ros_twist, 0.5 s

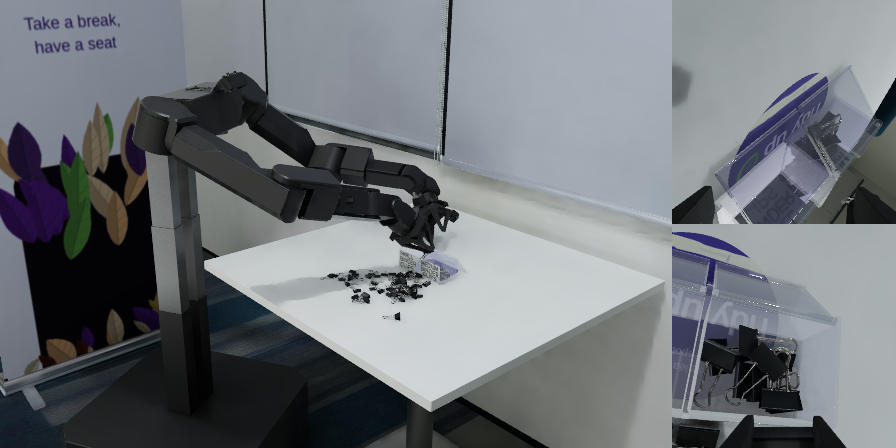R 616 65 94, 53 43 -73, 83 -41 37, 24. L 598 263 58, 40 -72 -56, 62 -24 75, 60. Camera 987 -1670 802, -32 88 -34, 94 34 0

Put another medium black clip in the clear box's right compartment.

right_twist: {linear: {x: 0.018, y: 0.036, z: -0.007}, angular: {x: 0.40, y: 0.31, z: -0.29}}
right_gripper: {position: 0.019}
left_twist: {linear: {x: 0.000, y: 0.000, z: 0.000}, angular: {x: 0.00, y: 0.00, z: 0.00}}
left_gripper: {position: 0.061}
